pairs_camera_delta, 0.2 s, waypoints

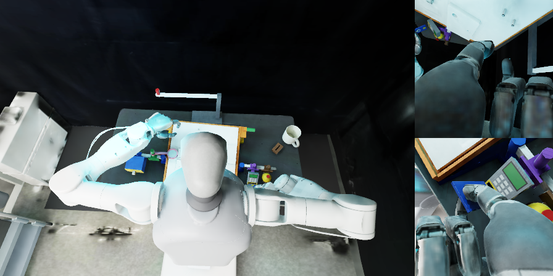R 243 278 1200, -80 -18 57, 5 -97 -24, 2, tips -39 -91 193, -39 -98 192, -24 -78 97, -3 -79 92, 16 -86 81. L -159 -40 1165, 44 24 86, 36 -93 8, 23, tips -44 82 193, -43 113 193, -24 80 99, -4 81 93, 14 86 82. Camera 1281, 1 -47 -88

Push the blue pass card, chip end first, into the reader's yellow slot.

R: position x=+4 y=+0 z=+11 rotation rx=-0.3 ry=+0.4 rz=-0.7 grip=-2 middle middle_x=+0 middle_y=+0 middle_z=+0 | L: position x=+0 y=+0 z=+0 grip=+3 thumb thumb_x=+0 thumb_y=+1 thumb_z=+0 index index_x=+0 index_y=-1 index_z=+0
